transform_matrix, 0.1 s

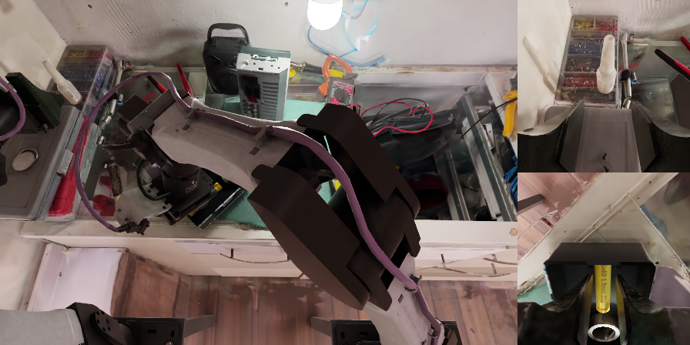R 249 123 29, -22 21 -95, 70 72 -1, 25. L 414 409 145, 97 0 -25, 1 -100 1, 51. Camera 59 -13 567, 43 2 -90, 1 -100 -2
right matrix: -0.682 0.697 -0.223 0.249 0.665 0.717 0.208 0.123 0.305 -0.006 -0.952 0.029; gripper: 0.025
left matrix: 0.255 0.008 0.967 0.414 0.015 -1.000 0.004 0.409 0.967 0.014 -0.255 0.145; gripper: 0.051

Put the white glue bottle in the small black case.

right matrix: -0.678 0.700 -0.224 0.251 0.671 0.714 0.202 0.117 0.302 -0.013 -0.953 0.059; gripper: 0.024
left matrix: 0.247 0.006 0.969 0.443 0.009 -1.000 0.004 0.410 0.969 0.008 -0.247 0.143; gripper: 0.050
